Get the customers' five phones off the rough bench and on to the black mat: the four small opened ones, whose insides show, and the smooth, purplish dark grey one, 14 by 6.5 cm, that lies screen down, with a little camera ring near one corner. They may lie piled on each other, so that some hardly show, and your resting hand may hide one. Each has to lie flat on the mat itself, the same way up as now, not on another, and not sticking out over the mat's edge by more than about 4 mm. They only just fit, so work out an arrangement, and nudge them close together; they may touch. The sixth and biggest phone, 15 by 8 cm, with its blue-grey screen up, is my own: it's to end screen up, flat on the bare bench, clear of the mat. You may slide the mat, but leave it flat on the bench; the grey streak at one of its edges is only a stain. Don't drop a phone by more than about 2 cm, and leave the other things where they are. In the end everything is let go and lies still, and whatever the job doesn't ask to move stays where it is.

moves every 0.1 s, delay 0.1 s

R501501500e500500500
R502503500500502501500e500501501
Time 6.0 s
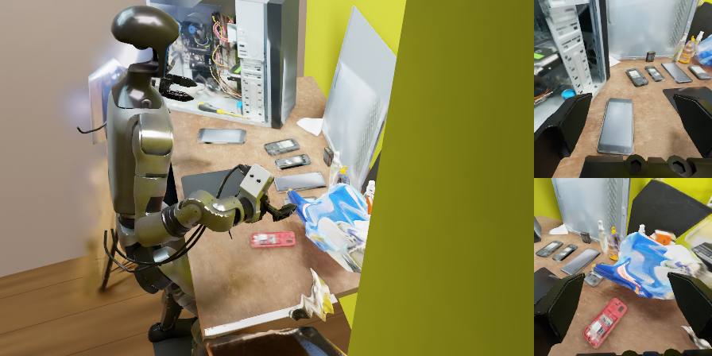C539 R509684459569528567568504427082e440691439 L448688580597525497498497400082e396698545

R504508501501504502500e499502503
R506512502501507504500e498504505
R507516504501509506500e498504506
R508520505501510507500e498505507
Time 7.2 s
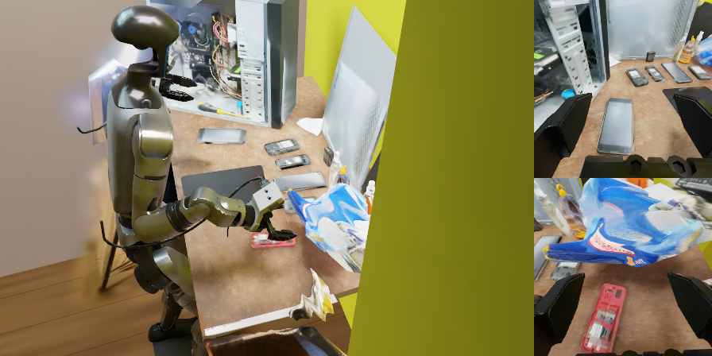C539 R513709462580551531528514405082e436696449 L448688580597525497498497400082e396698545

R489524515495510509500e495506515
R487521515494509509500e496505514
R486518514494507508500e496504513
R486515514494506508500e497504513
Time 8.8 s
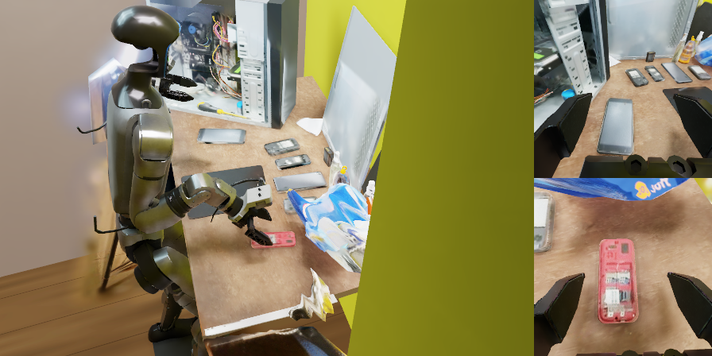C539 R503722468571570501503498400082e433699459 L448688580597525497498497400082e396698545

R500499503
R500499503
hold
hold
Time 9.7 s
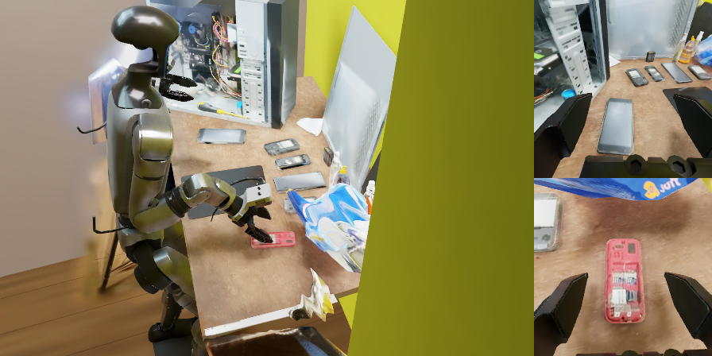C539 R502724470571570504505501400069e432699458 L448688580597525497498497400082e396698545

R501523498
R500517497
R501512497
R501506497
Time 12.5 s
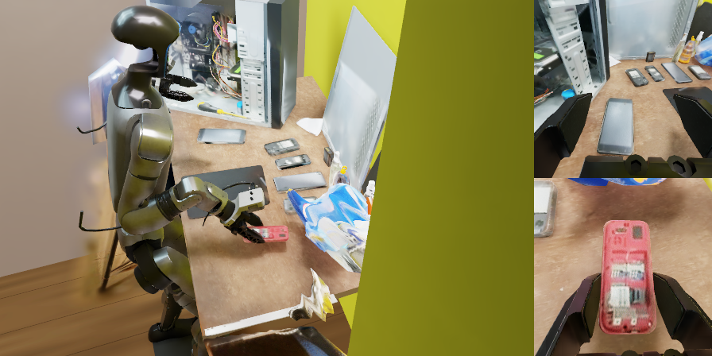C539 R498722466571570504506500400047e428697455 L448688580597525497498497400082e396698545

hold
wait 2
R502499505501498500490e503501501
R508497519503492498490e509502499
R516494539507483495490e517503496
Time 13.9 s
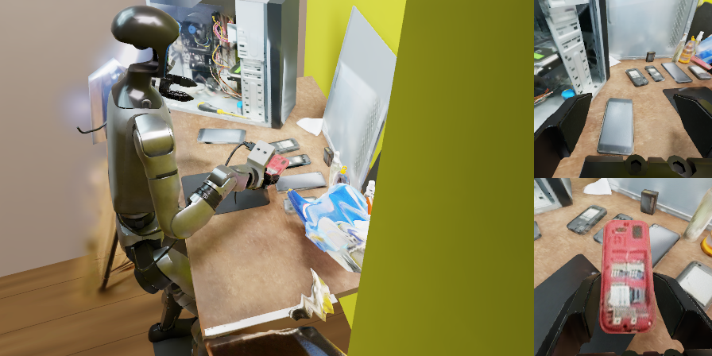C539 R500713519535549580590508456047e456693449 L448688580597525497498497400082e396698545

R471517520491458495490e540476497
R478521504488462495490e536474498
R486522490486468496490e530474498
R494519482486474496490e524476499
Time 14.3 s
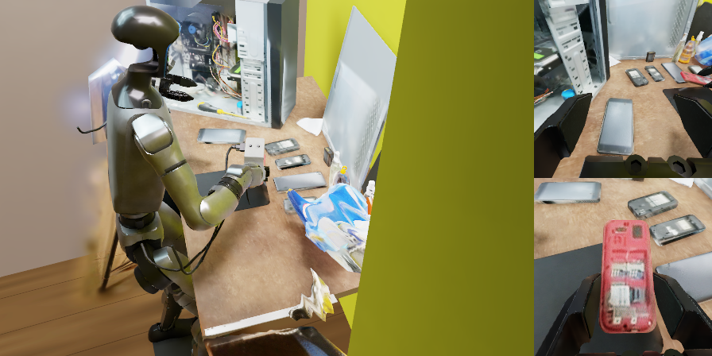C539 R491720522497559581600501504047e469685447 L448688580597525497498497400082e396698545

R501515478487480497490e519479499
R505510480490486497490e514483499
R507505486493492497490e509489500
R508500494497496497490e505494501
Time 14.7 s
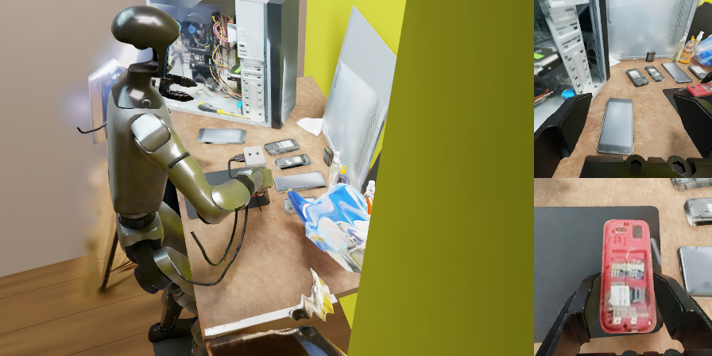C539 R489725514481569569597502524047e475679446 L448688580597525497498497400082e396698545

R509497499499499497490
R510496501500501497490
R511495501501501496490
R511495502501501496490
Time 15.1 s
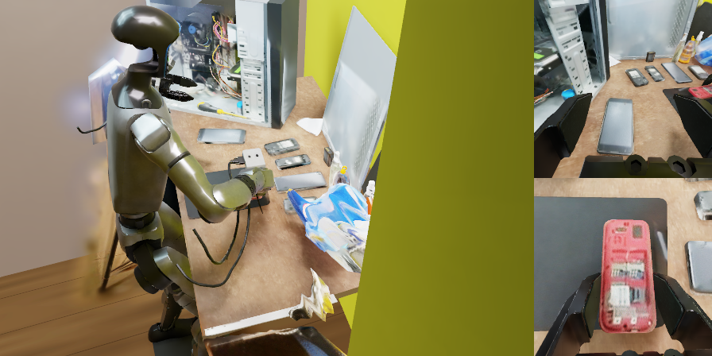C539 R489725514479570568597503526047e475678446 L448688580597525497498497400082e396698545

R511495502501501496490
R509496501500501497490
R506497501
R504498501
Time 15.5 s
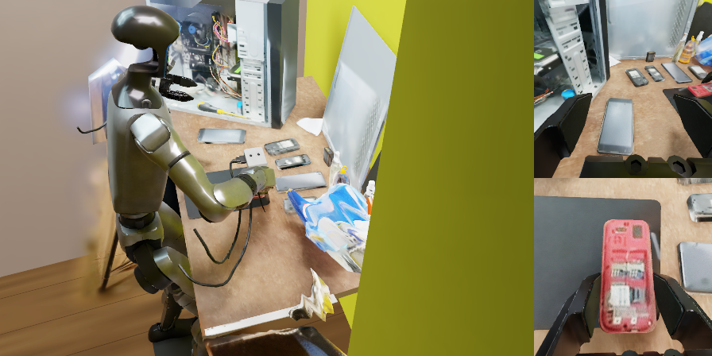C539 R491724514482570569597500526047e475678446 L448688580597525497498497400082e396698545

R502499500
hold
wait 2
R500506500
R500512501501500500490
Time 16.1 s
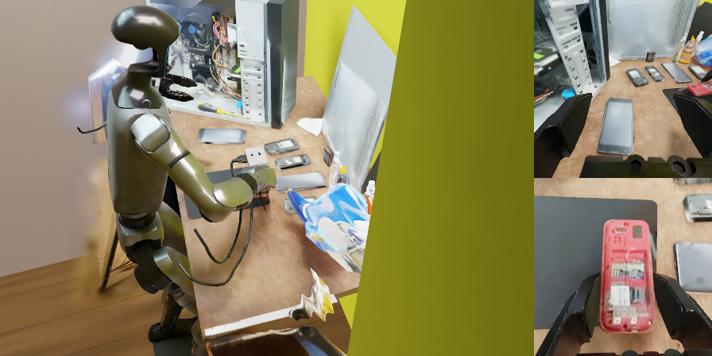C539 R491724514483571569597500525047e475678447 L448688580597525497498497400082e396698545

R500515500
R497516499
R497512499
R496510500
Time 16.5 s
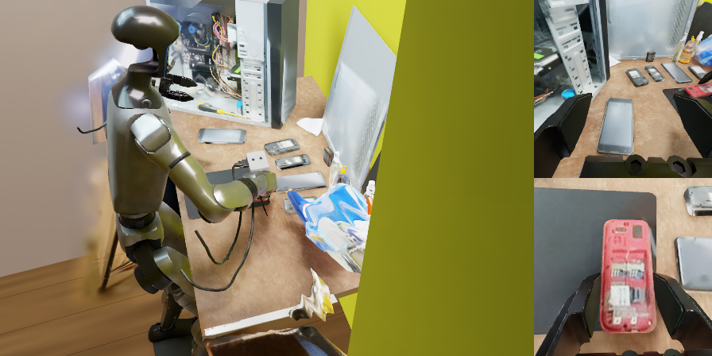C539 R492729514483570570597499525047e475679448 L448688580597525497498497400082e396698545

R497507499
R496505499
R496503499
R496503500
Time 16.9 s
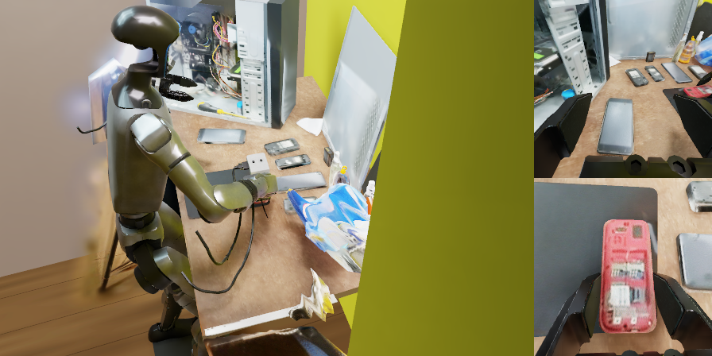C539 R493729514484570570597498524047e475680448 L448688580597525497498497400082e396698545

R496504500
R496504500
R496503500500499501514
R497502500500499501511
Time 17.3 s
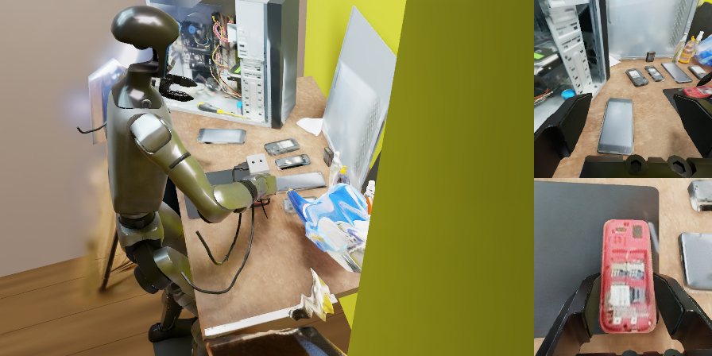C539 R492730514483570570597499525050e475680448 L448688580597525497498497400082e396698545

R497503499500499501508
R498503499
R498501500
hold
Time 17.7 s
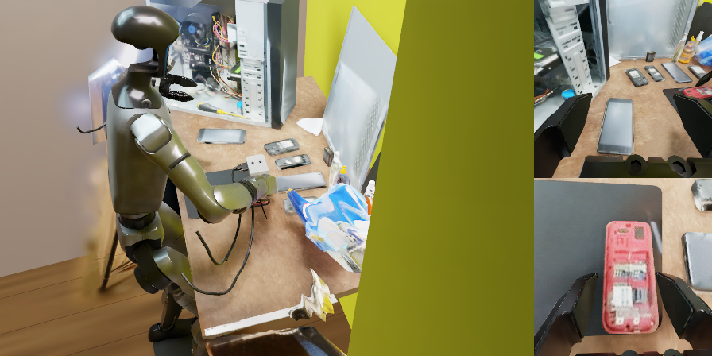C539 R492731514482570570597499526058e475680448 L448688580597525497498497400082e396698545

R499497499
R500493499
R500487500
R501482501
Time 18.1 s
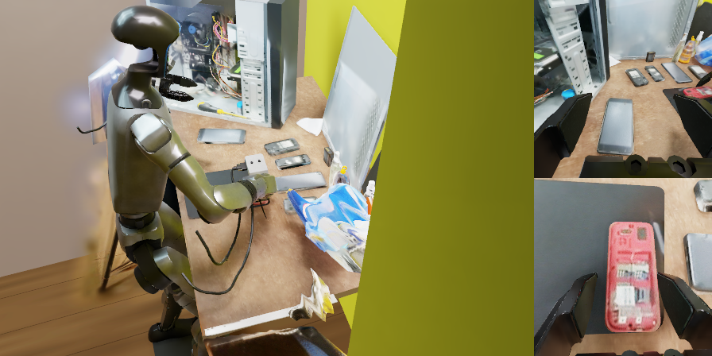C539 R491729514482571568596499526058e475679447 L448688580597525497498497400082e396698545

R502473502501501500512
R502467503501501500512
R501475502501501500507
R500486503
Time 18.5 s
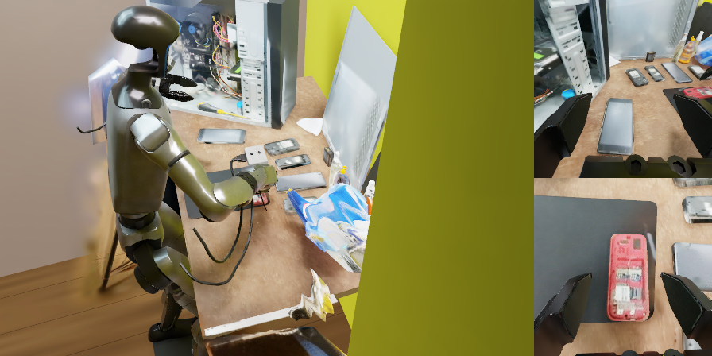C539 R491721514482571568596499526069e476676446 L448688580597525497498497400082e396698545

R502494502
R503496502
R503496502
R503496502
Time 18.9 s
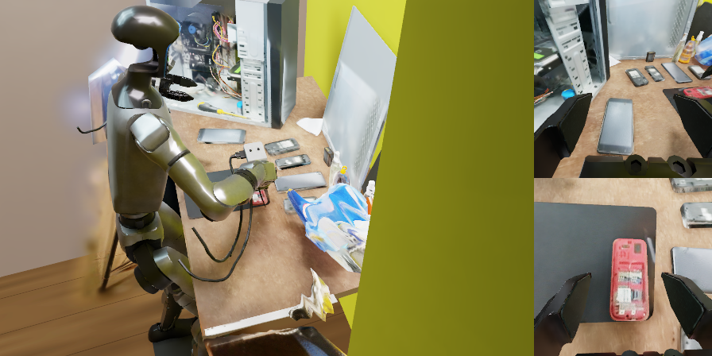C539 R491720514482571568597499526069e476676445 L448688580597525497498497400082e396698545

R502497501
R502498500
hold
hold
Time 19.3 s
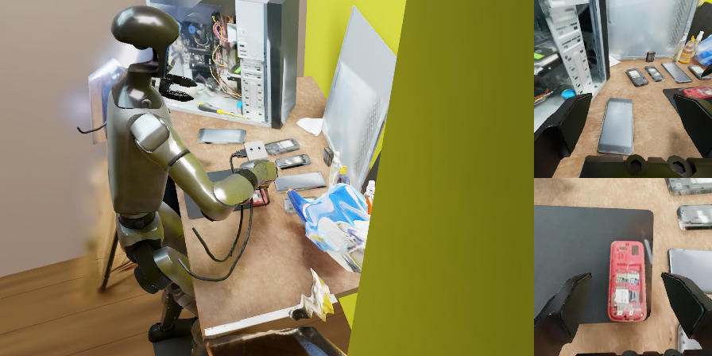C539 R492720514483570569597499525069e476676446 L448688580597525497498497400082e396698545

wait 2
R501500501e500500500
R504499503502503500500e500501501
R508497507503506500500e500502502
R511494511505509500500e500503503
R515494513506512500500e501503504
R521492514507516499500e501503504
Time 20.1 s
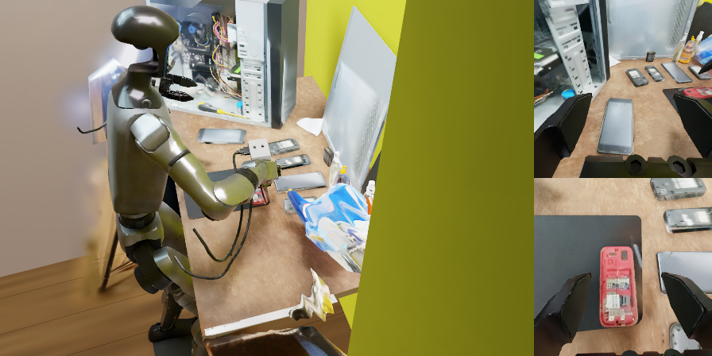C539 R496718517490567574599497516069e477676446 L448688580597525497498497400082e396698545

R525490515508519499500e501503505
R528489514508521500500e501504506
R531489512508523500500e502504507
R533489510508525501500e502504508
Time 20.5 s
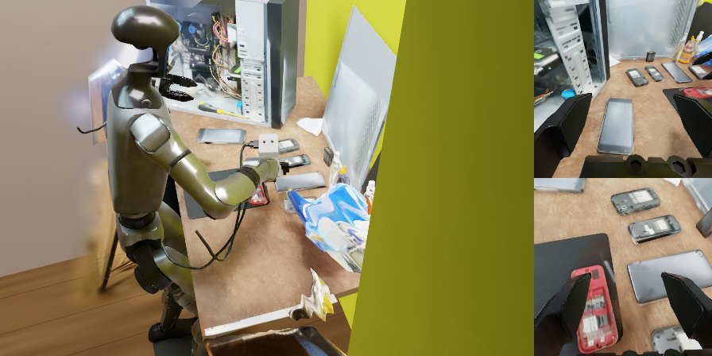C539 R505715522511559580599495490069e477677448 L448688580597525497498497400082e396698545

R534490507507527502500e502505508
R534492503506528503500e501505509
R533494499505529504500e501505509
R531496495504529505500e502504510
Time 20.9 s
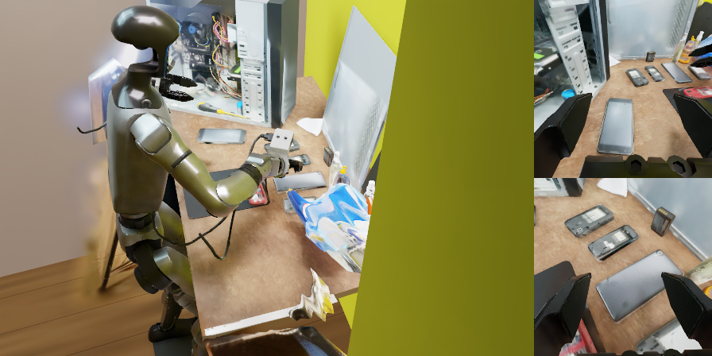C539 R517712523536554576590500457069e478679451 L448688580597525497498497400082e396698545

R528499492502529506500e502504510
R525502489501528508500e502504511
R520505487499527509500e501504511
R515507485498526510500e501504511
